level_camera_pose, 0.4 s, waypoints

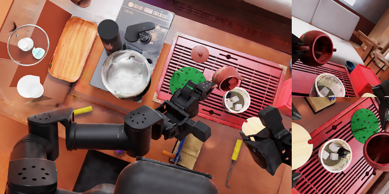R 349 1093 75, -27 87 42, 84 0 54, 85. L 203 1060 204, 74 29 60, 13 82 -55, 8. Camera 1252, 0 99 16, 100 0 0
R587773269473587542584500554085 L551765301574529560513582445008

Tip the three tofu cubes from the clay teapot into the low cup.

R587773269473587542584500554072 L546766299568530567536566434000
